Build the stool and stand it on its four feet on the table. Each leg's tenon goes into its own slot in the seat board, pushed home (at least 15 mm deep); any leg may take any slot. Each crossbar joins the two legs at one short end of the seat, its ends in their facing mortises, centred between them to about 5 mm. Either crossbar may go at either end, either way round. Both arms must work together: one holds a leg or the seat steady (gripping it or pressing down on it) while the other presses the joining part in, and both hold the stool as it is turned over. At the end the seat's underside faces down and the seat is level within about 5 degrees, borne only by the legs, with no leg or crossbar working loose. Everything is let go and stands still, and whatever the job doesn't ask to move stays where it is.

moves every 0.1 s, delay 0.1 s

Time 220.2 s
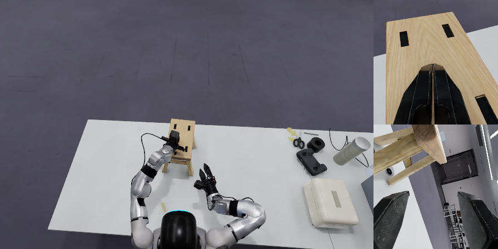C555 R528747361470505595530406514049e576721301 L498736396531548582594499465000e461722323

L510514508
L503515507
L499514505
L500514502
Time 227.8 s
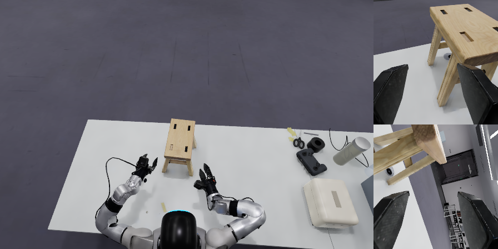C555 R528747361470505595530406514049e576721301 L466737369533529590594499465050e426740295

hold
hold
hold
hold
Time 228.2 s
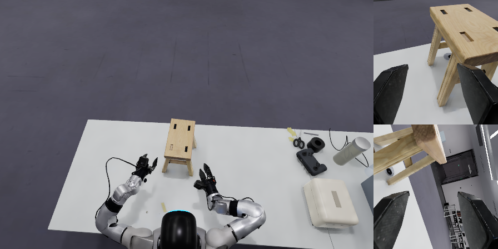C555 R528747361470505595530406514049e576721301 L466737369534529590594499465050e426740295

done
